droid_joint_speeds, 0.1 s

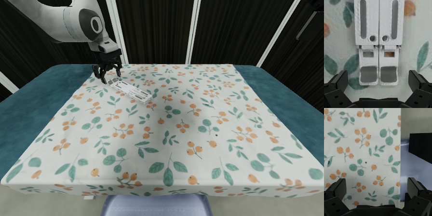R joints 1 -41 0 -153 1 112 45, 326 -245 308, -2 1 -100, -100 -1 2, 85. L joints 5 44 -2 -95 2 138 80, 679 284 26, -1 0 -100, -84 55 0, 84. Camera 137 -17 361, 70 4 -71, 5 -100 0

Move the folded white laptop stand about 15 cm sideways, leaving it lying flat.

[0.00, 0.00, 0.00, 0.00, 0.00, 0.00, 0.00, 0.00, 0.01, -0.30, -0.01, -0.04, -0.02, -0.27, 0.01, 0.00]
